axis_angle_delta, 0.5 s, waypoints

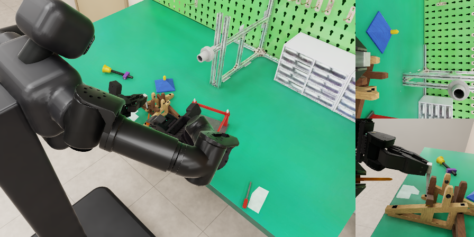R 335 -42 123, -3 91 -42, 17 -40 -90, 12. L 413 108 103, 98 1 -20, 1 -100 0, 20. Camera -202 -740 1057, 49 49 -72, 72 -70 1

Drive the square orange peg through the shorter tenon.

right position: -0.1 0.1 0.0; rotation: 0.64 0.72 0.27 0.1; gripper: 0.0
left position: 0.1 -0.1 -0.2; rotation: -0.20 -0.88 -0.43 0.3; gripper: 0.0
